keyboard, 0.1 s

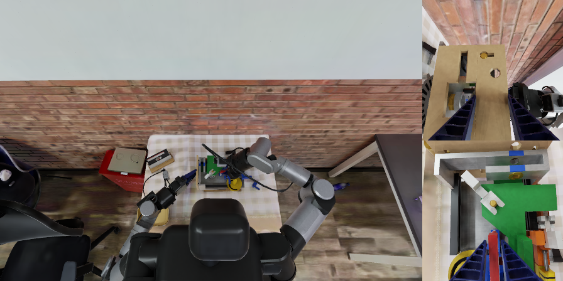R 65 1053 350, -53 85 0, 0 0 100, 21. L -80 1051 346, 70 0 71, 0 -100 0, 43. Camera 1296, 0 89 45, 100 0 0

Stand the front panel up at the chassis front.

R> x1 L> d2 x12
